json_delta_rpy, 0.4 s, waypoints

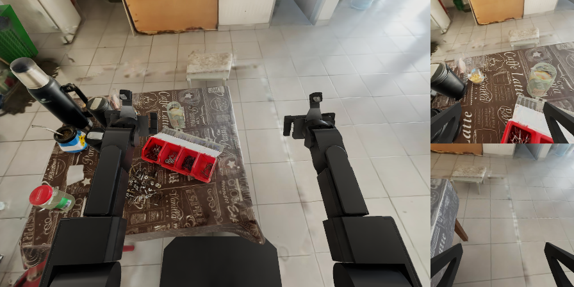R 612 -267 188, 83 -8 -55, -2 -99 13, 99. L 617 282 203, 86 10 -51, 4 -99 -13, 99. Base. Camera 219 25 704, 50 0 -87, 0 -100 0

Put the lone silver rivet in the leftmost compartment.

{"right": {"position": {"x": -0.1, "y": 0.0, "z": -0.3}}, "left": {"position": {"x": 0.1, "y": 0.0, "z": 0.1}, "grip": 0.97}, "base": {"forward": 2.1, "left": -0.9, "turn_left": 0.0}}
